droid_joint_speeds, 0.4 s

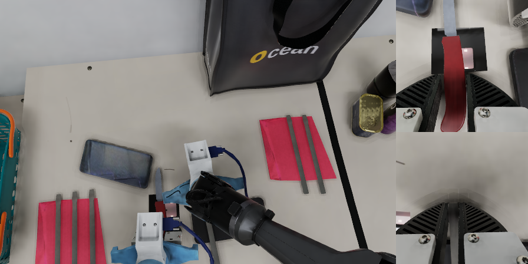R joints 45 104 -61 -13 43 50, 276 -56 15, 22 2 -98, 7 -100 -1, 11. L joints -76 95 -40 53 39 -111, 197 43 17, 53 -5 -85, -9 -100 1, 26. Camera 164 -40 733, 33 -3 -94, -11 -99 -1

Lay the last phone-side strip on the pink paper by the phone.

[-0.14, -0.51, 0.05, 0.11, -0.22, -0.46, 0.93, 0.18, -0.69, 0.02, -0.52, 0.25, 1.06, 1.00]
